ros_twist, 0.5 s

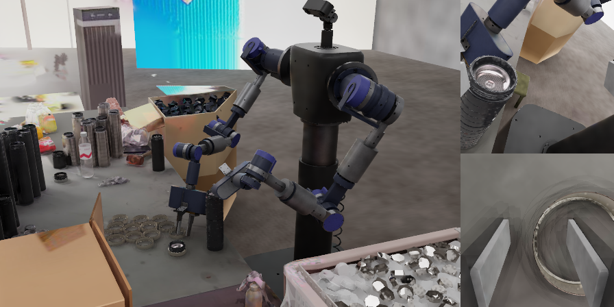R 522 -6 24, 27 26 -93, 70 -71 1, 37. L 408 175 303, -9 -94 -34, -86 -10 50, 87. Camera 939 1675 974, -32 -88 -34, -94 34 0

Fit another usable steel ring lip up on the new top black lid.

right_twist: {linear: {x: 0.000, y: 0.000, z: 0.000}, angular: {x: 0.00, y: 0.00, z: 0.00}}
right_gripper: {position: 0.024}
left_twist: {linear: {x: 0.002, y: -0.001, z: 0.002}, angular: {x: 0.17, y: 1.83, z: 0.67}}
left_gripper: {position: 0.087}
